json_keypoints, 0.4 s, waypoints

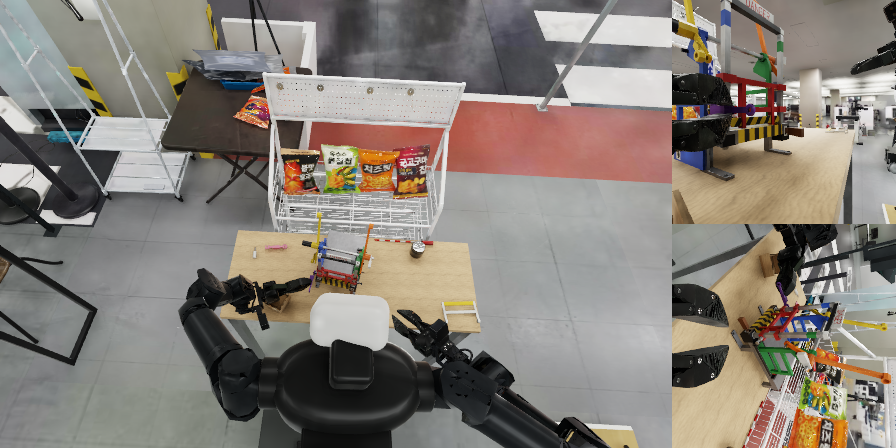R 267 -185 191, 69 59 -42, 65 -76 0, 22. L 414 120 95, 30 -95 1, 0 -1 -100, 10. Camera -125 42 1408, 52 -1 -85, 2 -100 3
{"right": {"points": [183.8, -255.3, 241.3, 253.2, -168.7, 191.0, 280.6, -201.1, 191.0]}, "left": {"points": [377.5, 234.7, 94.0, 413.8, 120.2, 79.9, 413.7, 120.5, 110.3]}}

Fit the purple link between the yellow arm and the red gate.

{"right": {"points": [183.9, -255.3, 241.3, 253.3, -168.8, 191.0, 280.7, -201.1, 191.1]}, "left": {"points": [379.9, 233.4, 108.1, 414.4, 119.5, 90.2, 417.0, 118.9, 110.0]}}
